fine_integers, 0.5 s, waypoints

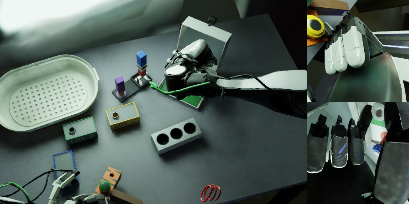R 522 -197 38, 0 -1 -100, -86 50 -1, 22, tips 42 97 68, 45 49 72, 24 75 5, 38 73 -10, 51 70 -25. L 262 207 69, 29 -19 -94, -68 -73 -6, 37, tips 34 -100 76, 37 -37 79, 22 -73 12, 37 -72 -1, 51 -71 -14. Camera -18 164 1008, 46 -17 -87, -35 -94 0
52162,-19742,3798,15669,-27209,117,2187,4174,9655,6757,4504,4884,7239,2412,7496,489,3801,7265,-987,5079,6951,-2540,26242,20750,6871,28057,-11199,5362,3677,3417,-10000,7594,3658,-3737,7853,2198,-7282,1221,3702,-7198,-57,5142,-7057,-1379

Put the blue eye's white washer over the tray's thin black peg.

52109,-19569,2583,15789,-27135,91,427,4176,9666,6758,4504,4880,7240,2411,7496,489,3808,7266,-979,5079,6951,-2540,26244,20752,6866,28061,-11199,5361,1884,3419,-10008,7593,3658,-3738,7853,2194,-7282,1216,3697,-7197,-63,5142,-7057,-1380
